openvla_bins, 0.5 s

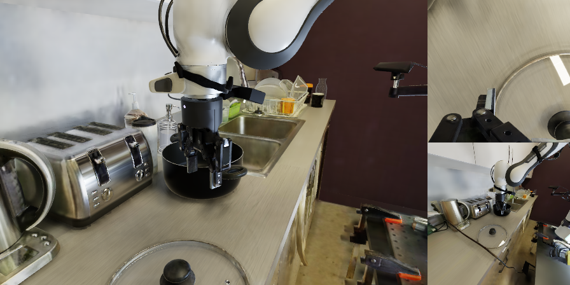R -21 70 534, 0 93 36, 61 28 -74, 72. Camera 396, 0 -94 -33

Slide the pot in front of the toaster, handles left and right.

146 111 168 128 99 117 195
